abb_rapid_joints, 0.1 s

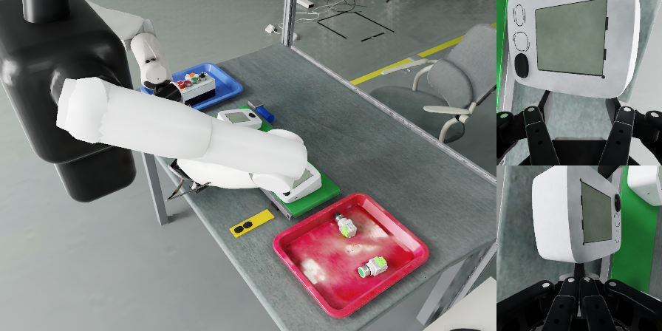R joints -64 -23 128 -119 79 29 58, 270 -59 86, 50 34 -79, 80 15 58, 0. L joints -56 22 -104 -111 -45 22 -63, 263 61 68, 21 -19 -96, -96 -25 -16, 62. Camera -60 -775 870, 37 62 -69, 86 -52 0
T_ROB_R: MoveAbsJ [-64.2,-23.5,128.0,-119.3,78.9,29.5,58.5], vmax, fine, tool0;
T_ROB_R: g_MoveTo 0.0;
T_ROB_L: MoveAbsJ [-56.0,21.8,-104.0,-111.5,-44.7,21.8,-62.8], vmax, fine, tool0;
T_ROB_L: g_MoveTo 62.3;

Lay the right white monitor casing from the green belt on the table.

T_ROB_R: MoveAbsJ [-66.5,-24.2,129.5,-119.5,78.9,25.5,52.0], vmax, fine, tool0;
T_ROB_R: g_MoveTo 0.2;
T_ROB_L: MoveAbsJ [-54.0,20.7,-103.1,-113.8,-46.7,29.2,-65.0], vmax, fine, tool0;
T_ROB_L: g_MoveTo 62.1;
